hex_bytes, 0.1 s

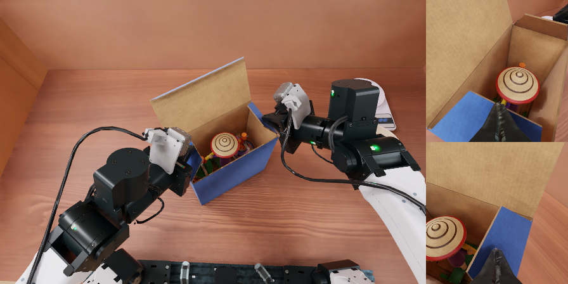R 106 465 287, -67 49 55, 62 -3 78, 0. L -70 459 209, 51 44 74, 83 -1 -56, 0. Camera 752, -4 90 44, 100 4 0

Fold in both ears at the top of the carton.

7DB7E78057F18197F1FFF7E380082A7ED80C801FFF
